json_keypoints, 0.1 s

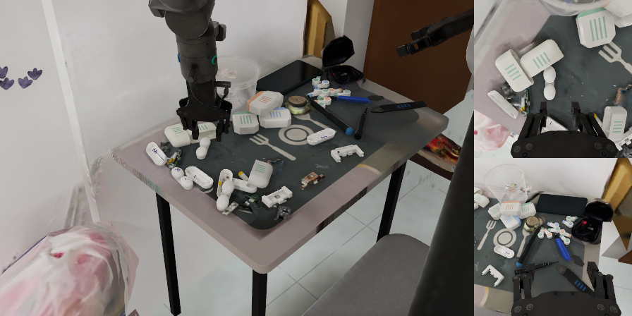R 254 -219 162, 79 14 -59, 16 -99 -2, 72. L 433 130 55, 11 -17 -98, -83 -56 1, 34. Camera -119 650 579, 54 -58 -61, -73 -68 0
{"right": {"points": [159.3, -235.7, 232.8, 247.1, -173.3, 162.7, 261.8, -264.5, 160.8]}, "left": {"points": [420.3, 151.1, 172.8, 410.8, 115.1, 55.5, 456.1, 145.4, 55.2]}}

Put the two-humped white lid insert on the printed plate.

{"right": {"points": [159.3, -235.7, 232.8, 247.1, -173.6, 162.7, 261.8, -264.2, 160.8]}, "left": {"points": [430.6, 159.9, 173.8, 422.5, 124.5, 56.5, 466.5, 153.1, 56.5]}}
